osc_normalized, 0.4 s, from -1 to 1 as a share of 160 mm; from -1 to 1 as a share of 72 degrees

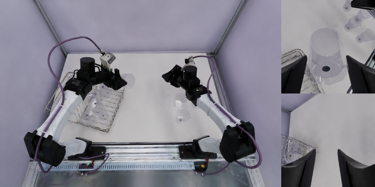R 364 -142 223, 83 37 -41, 1 -75 -66, 44. L 306 107 287, 53 -74 -40, -70 -65 29, 73. Camera -177 5 960, 51 0 -86, -1 -100 -1

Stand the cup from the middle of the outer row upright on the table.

[0.124, 0.087, 0.172, 0.211, 0.027, -0.001, 0.01, 0.218, -0.215, 0.084, -0.340, 0.325, -0.064, 0.29]
